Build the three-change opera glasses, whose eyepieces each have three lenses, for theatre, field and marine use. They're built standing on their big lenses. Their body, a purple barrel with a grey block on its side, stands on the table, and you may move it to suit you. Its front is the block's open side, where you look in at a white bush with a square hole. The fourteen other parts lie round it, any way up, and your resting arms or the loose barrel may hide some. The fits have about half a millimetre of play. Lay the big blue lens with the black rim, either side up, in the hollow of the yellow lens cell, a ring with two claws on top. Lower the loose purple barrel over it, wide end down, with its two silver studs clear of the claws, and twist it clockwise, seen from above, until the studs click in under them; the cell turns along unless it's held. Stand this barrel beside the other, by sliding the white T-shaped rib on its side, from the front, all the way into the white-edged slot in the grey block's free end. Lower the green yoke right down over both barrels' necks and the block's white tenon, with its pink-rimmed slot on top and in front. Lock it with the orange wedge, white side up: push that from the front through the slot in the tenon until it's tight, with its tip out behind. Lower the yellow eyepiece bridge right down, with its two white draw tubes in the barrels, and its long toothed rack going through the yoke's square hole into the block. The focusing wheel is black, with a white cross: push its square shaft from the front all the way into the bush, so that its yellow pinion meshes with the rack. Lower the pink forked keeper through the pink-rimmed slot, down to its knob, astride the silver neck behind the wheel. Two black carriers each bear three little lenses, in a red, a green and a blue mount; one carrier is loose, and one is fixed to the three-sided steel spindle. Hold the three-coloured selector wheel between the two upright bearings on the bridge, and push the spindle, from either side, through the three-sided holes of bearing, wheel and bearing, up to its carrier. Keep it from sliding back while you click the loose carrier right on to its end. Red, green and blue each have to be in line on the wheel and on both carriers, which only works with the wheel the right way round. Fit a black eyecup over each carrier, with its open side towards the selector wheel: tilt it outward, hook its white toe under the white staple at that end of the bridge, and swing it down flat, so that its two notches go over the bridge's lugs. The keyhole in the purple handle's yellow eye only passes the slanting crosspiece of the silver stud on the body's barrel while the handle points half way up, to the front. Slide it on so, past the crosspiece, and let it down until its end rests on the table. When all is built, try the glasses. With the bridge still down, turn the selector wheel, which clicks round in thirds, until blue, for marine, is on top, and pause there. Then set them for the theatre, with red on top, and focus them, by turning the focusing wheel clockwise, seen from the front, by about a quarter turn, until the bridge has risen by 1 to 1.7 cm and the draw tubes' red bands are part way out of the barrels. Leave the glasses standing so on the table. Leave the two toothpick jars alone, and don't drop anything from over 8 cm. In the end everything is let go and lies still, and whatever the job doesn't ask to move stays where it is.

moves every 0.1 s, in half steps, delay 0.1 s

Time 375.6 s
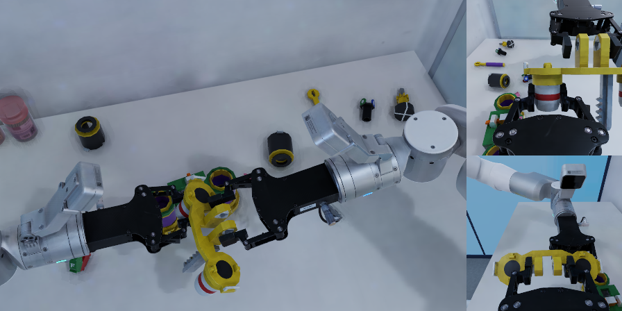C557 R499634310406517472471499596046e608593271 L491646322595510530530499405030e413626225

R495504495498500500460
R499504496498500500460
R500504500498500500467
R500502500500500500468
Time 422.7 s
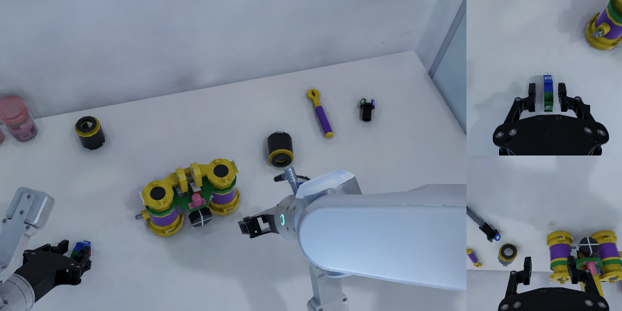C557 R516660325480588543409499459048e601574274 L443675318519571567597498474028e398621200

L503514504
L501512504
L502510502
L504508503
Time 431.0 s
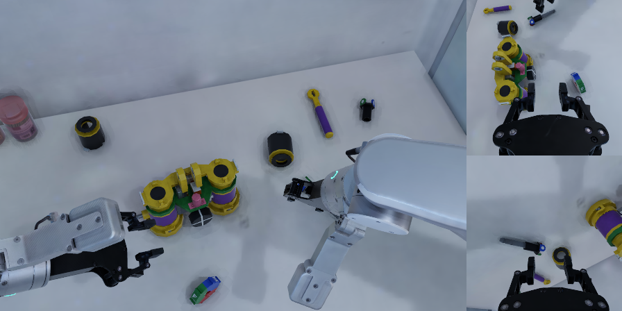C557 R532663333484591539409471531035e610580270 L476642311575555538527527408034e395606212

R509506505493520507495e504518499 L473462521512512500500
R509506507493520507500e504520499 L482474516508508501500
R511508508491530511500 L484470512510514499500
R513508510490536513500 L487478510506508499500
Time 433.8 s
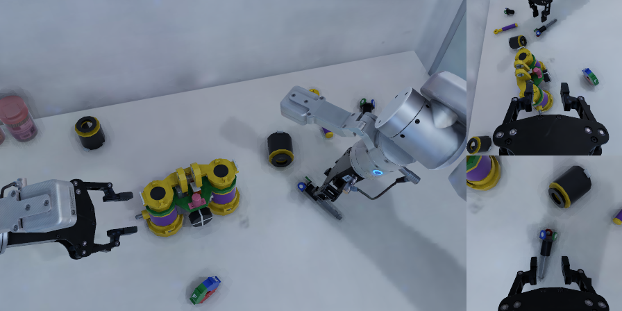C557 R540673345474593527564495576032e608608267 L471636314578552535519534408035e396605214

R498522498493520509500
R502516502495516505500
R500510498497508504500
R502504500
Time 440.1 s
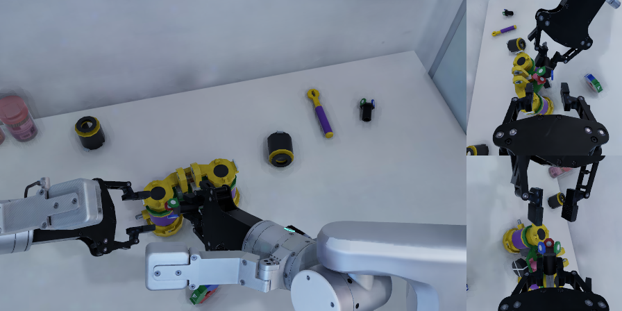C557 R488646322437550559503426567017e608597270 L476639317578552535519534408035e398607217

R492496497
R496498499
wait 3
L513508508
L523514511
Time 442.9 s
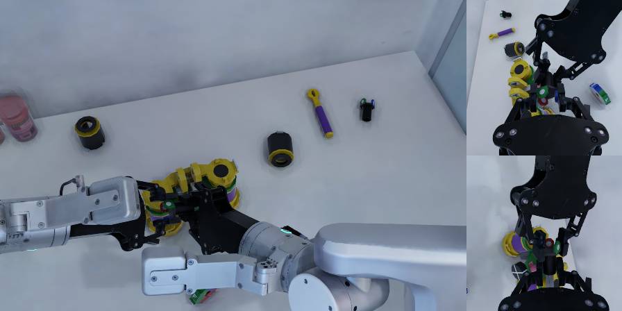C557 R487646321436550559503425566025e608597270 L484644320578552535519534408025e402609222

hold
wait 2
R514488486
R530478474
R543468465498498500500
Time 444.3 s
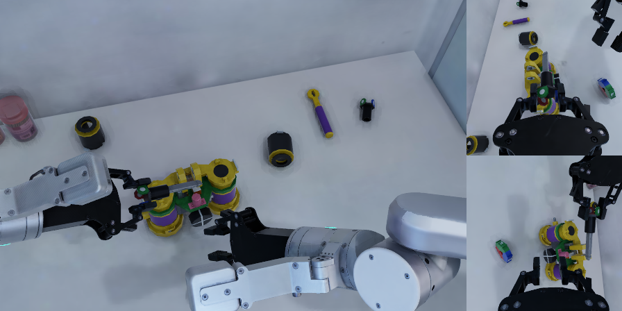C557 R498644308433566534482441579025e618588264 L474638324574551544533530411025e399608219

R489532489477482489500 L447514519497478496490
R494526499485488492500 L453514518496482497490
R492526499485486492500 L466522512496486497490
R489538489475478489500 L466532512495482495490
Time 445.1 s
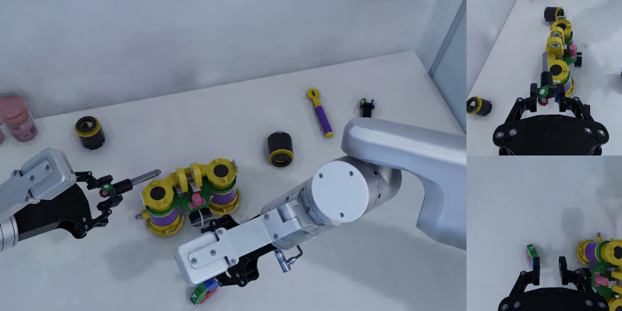C557 R494657303441580489451474583025e604588274 L461648329565550557553524419025e397610213

R490526497485488494500
R492524497487490494500
R495528491481484491500
R491528493483486492500
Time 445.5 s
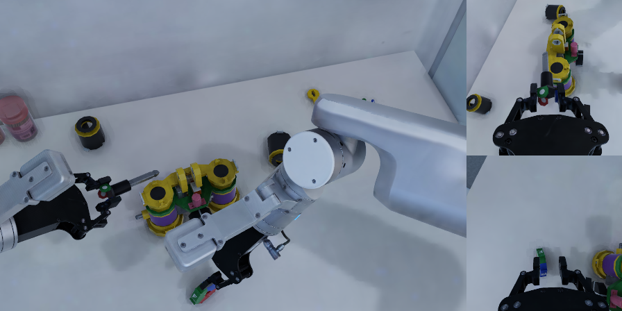C557 R492663302448580471440489579025e593591278 L461648329565550557553524419025e397610213

R494518497491494495500
R497516496492494497500
R497516494492494497500
R497518494492494497500
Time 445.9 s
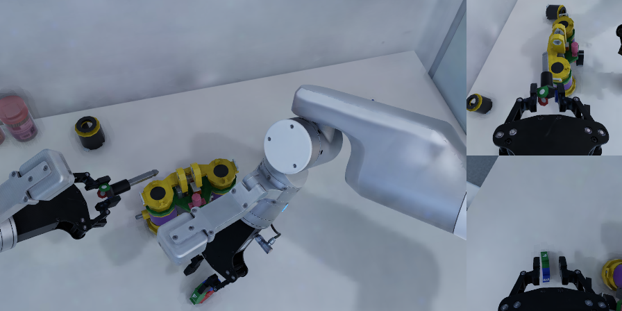C557 R491666301451580465436494577025e586592280 L461648329565550557553524419025e397610213

R497516492490492497500e469494508
R497518494491494495500e467492508
R500514500497496496500
R500506498
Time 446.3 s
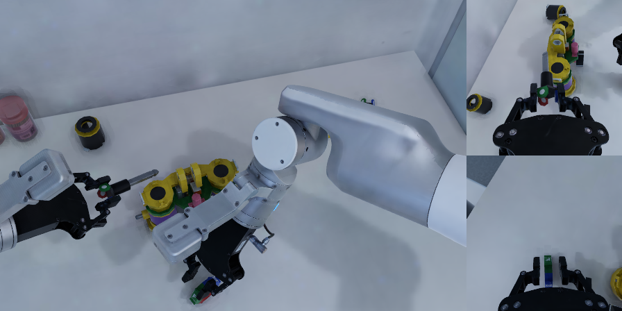C557 R490668301454579460433499574025e582592281 L461648329565550557553524419025e397610213

R502502498
R501502496
R501502496
R501502496
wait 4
R498516498
R495526495498500498500
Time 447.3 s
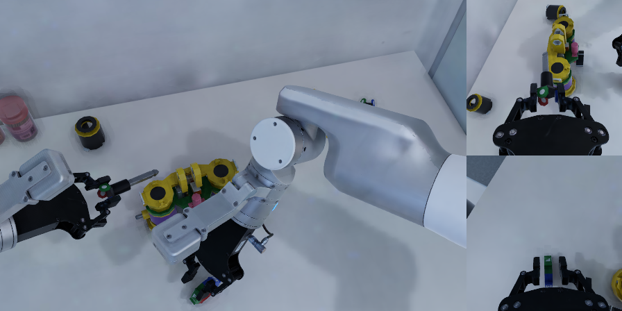C557 R490670300454579459433500574025e581593281 L461648329565550557553524419025e397610213

R495526495
R495520495
R496518497
R496516499e488494502
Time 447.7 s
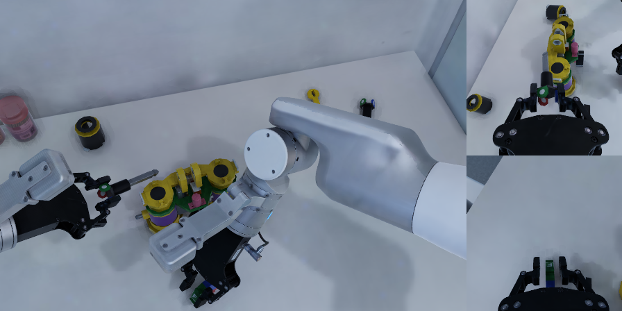C557 R489674299455579458433501574025e579594281 L461648329565550557553524419025e397610213

R496516499e488490502
R498514502
R498508502
R498506502
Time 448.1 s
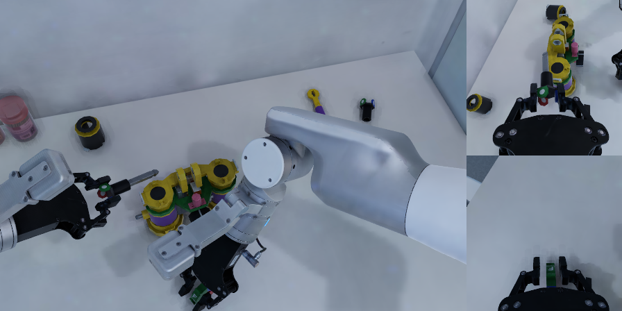C557 R489677298455579458433501574025e578594281 L461648329565550557553524419025e397610213

R498508502
R498506502500500500474
R498504502500500500474
R500502502500500500486
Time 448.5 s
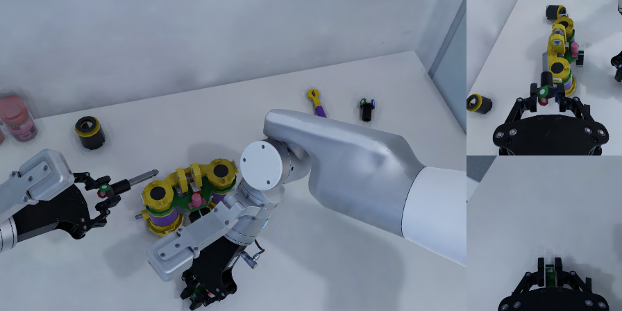C557 R488678298455579458433501574011e577595281 L461648329565550557553524419025e397610213

R500500502500500500489
R502500500500500500489
R502500500500500500489
R500500502
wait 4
R500482500500504502490 L500508502510510497490
R500464500501506504490 L500518502523518495490
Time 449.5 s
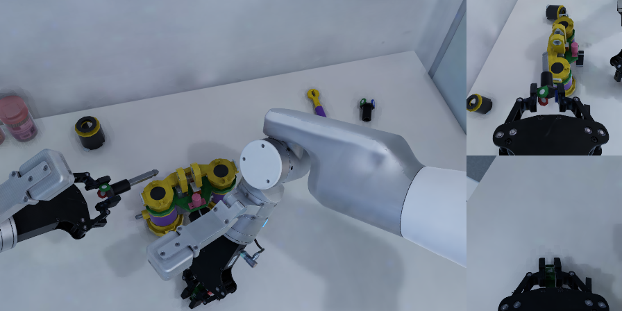C557 R488677298455579458433501575011e579594281 L461647329567547557551527418025e398611213

R499454510504518515490 L496530501523518493490
R498456518505528521490 L498534500523520493490
R504462519505532521490 L499532504525520495490
R502462518505532521490 L501532506523520495490
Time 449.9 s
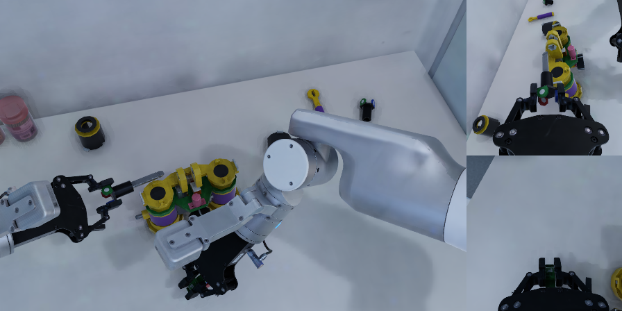C557 R487668301437573473451489586011e591593278 L461652329579530553538543418025e402616217

R501464520503530523490 L509524507519516494490
R501468522503530523490 L515518510517514494490
R503470525503532521490 L511510506508508497490
R501470522503530521490 L503508504
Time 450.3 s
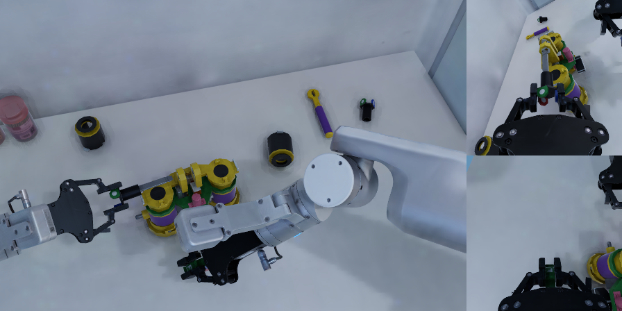C557 R486661307422562491474480594011e603594274 L464654330584523549533550420025e406620221

R501470524503530521490
R501472524503530521490
R503472525505532521490
R503474525503532523490
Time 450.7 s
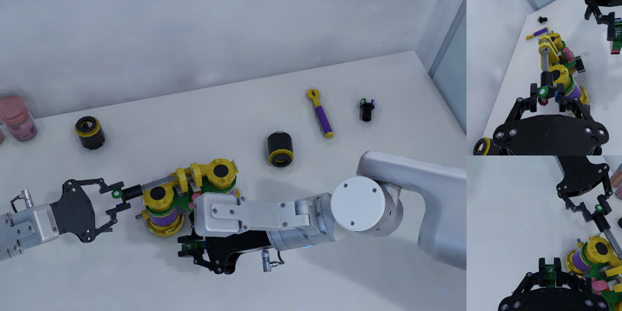C557 R486655313414549513500474597011e610597269 L464655330584523549533550420025e406620221

R501474522503530523490
R501474524503530521490
R499474524503530521490
R499474526503530523490e510532483
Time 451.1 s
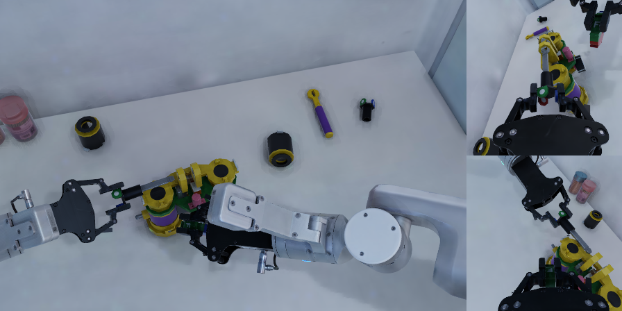C557 R486650319412536532523473593011e613600266 L463655331584523549533550420025e406620221

R499474524503530523490e506534485
R501476522503530521490
R499476522503528521490
R495474522503528523490
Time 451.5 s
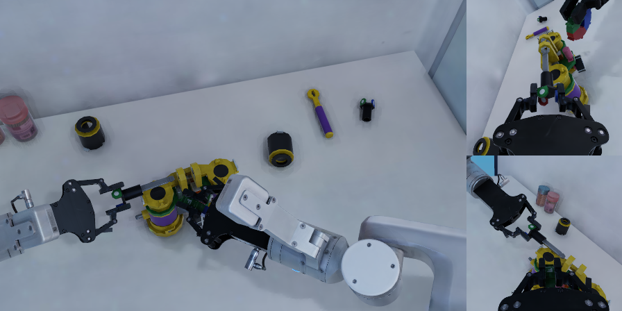C557 R487644325418521553548475584011e613606264 L463655331584523549533550420025e406620221

R495474522503530523490
R493474519503528521490
R493474521505528521490
R493474523505530523490
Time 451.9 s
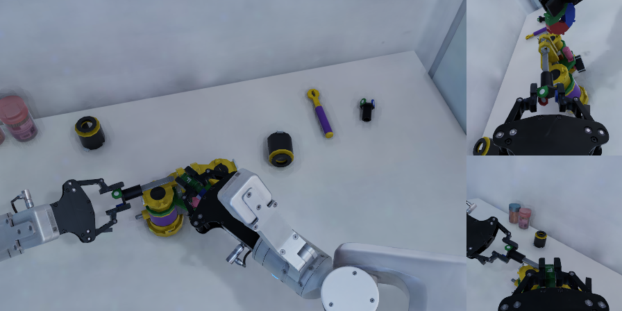C557 R487638332432504573571482568011e607614265 L463655331584523549533550420025e406620221

R493478525503530523490
R493480525503528521490
R494488513502516512490e470532498
R494492513502514512490e472530496
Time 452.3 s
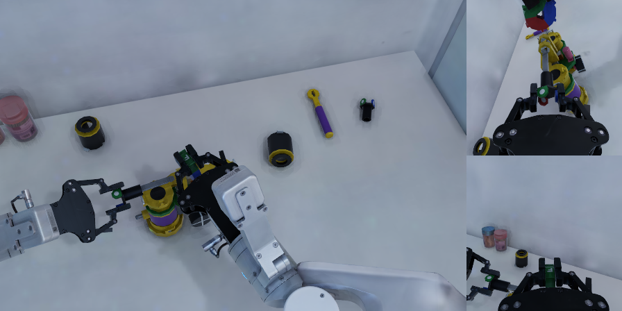C557 R486634336444495583582490556012e600620266 L463655331584523549533550420025e406620221

R501494522502518514490
R495494520500516512490
R496494512501510508490
R497500506501508506490
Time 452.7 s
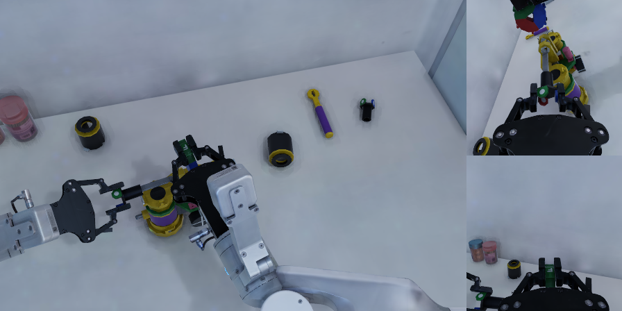C557 R486633340453490588588496546012e594625265 L463655331584523549533550420025e406620221

R501510506501510506490
R499512506501510506490
R499514504501508506490
R497512504501508506490
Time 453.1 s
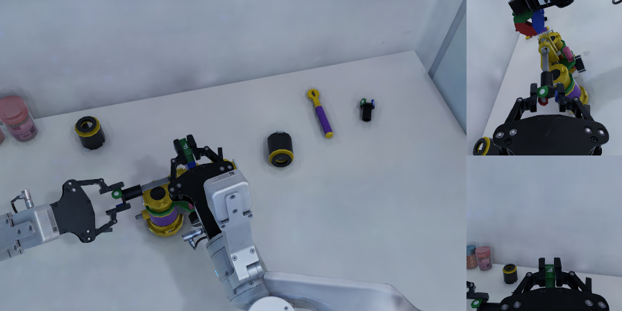C557 R486636341461487591592500540012e590628265 L463655331584523549533550420025e406620221

R500508502
hold
hold
R500496502
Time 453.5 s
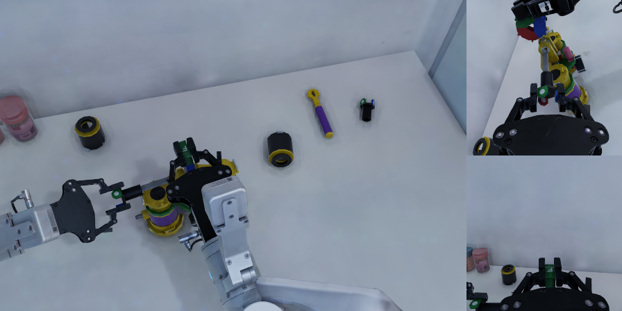C557 R486637341462487592592501538012e589629265 L463655331584523549533550420025e406620221

R500496502
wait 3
R500504500
R502510498
R502510498
R500510498
R500510498
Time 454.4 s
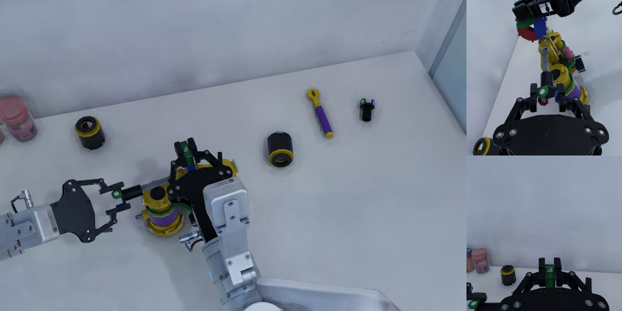C557 R486638341462486592592501538012e588629264 L463655331584523549533550420025e406620221

R498510498
R498510498
R498510498e501512490
R498512498e500514488
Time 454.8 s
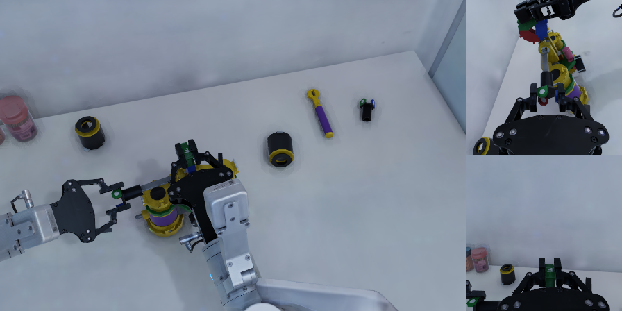C557 R486639341462486592592501538012e588630264 L463655331584523549533550420025e406620221

R500514498
R500510500
R500510500
R500510500
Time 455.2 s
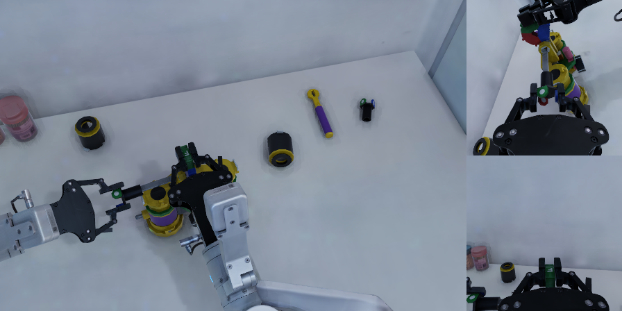C557 R486640341462486592592501538012e588631263 L463655331584523549533550420025e406620221

R500514498
R500518498
R500518500
R500518500
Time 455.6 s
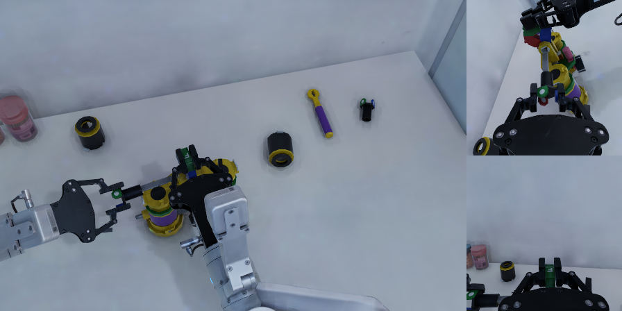C557 R486642341462486592592501538012e587632262 L463655331584523549533550420025e406620221

R500518500
R500520498
R500518498
R500518498
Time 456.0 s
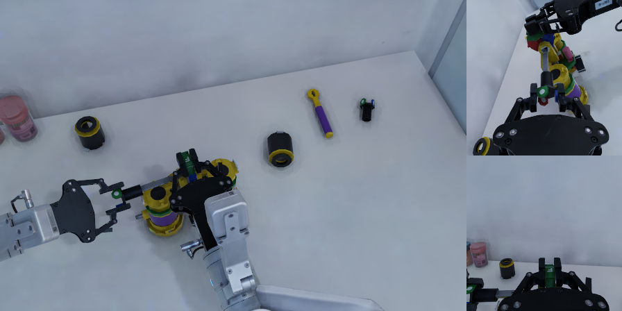C557 R486645341462486592592501538012e587633261 L463655331584523549533550420025e406620221

R500516500e499512490
R500514500e499512490
R500512498
R500510500
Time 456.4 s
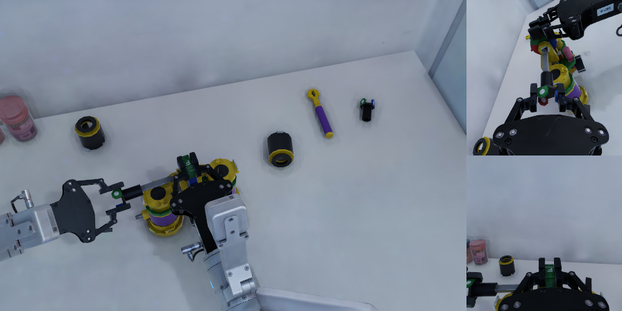C557 R486647341462486592592501538012e586634260 L463655331584523549533550420025e406620221

R500506500
hold
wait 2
R500504498500496500490
hold
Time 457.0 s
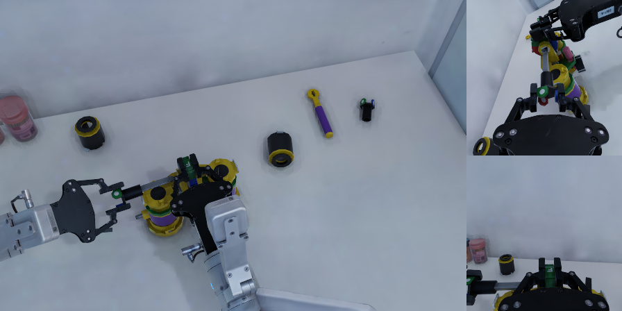C557 R486647341461486591592501539012e587634260 L463655331584523549533550420025e406620221

hold
hold
hold
hold
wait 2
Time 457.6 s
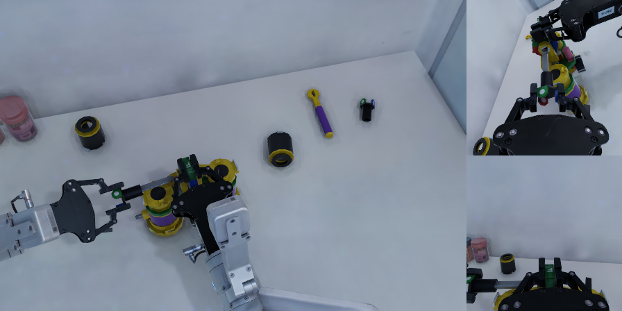C557 R486648341461486591592501539012e587634260 L463655331584523549533550420025e406620221

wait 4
L504500503
L510500503502500500490
L510498503
L508498501
L508500501
